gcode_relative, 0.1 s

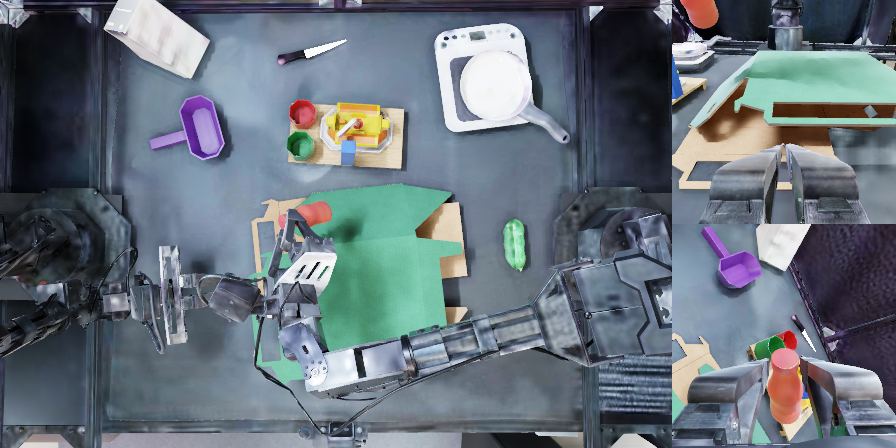R 33 74 192, 82 24 -52, 57 -41 71, 23. L -62 172 71, 10 -98 -19, -99 -10 1, 0. Camera 2 4 852, 4 1 -100, 0 -100 -1

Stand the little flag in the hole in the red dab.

T1 G91 G1 X11.7 Y2.8 Z-0.2 A2.7 B0.2 C-2.8 S7.1
